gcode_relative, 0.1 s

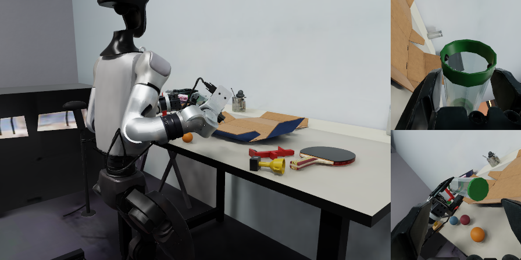R 180 -141 162, 66 73 17, 66 -45 -60, 75. L 274 25 151, 87 -47 15, -22 -10 97, 47. Camera -491 -902 317, 62 75 -23, 77 -64 0

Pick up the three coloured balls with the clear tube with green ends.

T1 G91 G1 X-2.0 Y2.1 Z1.1 A1.7 B-0.1 C-0.2 S74.0
T2 G91 G1 X0.4 Y2.1 Z0.9 A-1.4 B0.7 C0.6 S3.0
